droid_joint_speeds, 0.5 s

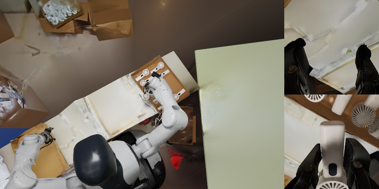R joints -95 50 66 -103 94 21 35, 367 -458 177, 22 14 -96, -79 -56 -26, 35. L joints 110 65 -78 -108 -124 20 -22, 402 370 179, 21 -8 -98, 88 -42 22, 73. Camera 102 -268 1490, 19 -9 -98, -47 -88 -1

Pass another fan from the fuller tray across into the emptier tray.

[-0.28, 0.00, 0.60, -0.22, 0.06, -0.18, -0.17, 1.00, -0.14, -0.01, -0.25, -0.29, 0.19, -0.34, -0.03, 0.39]
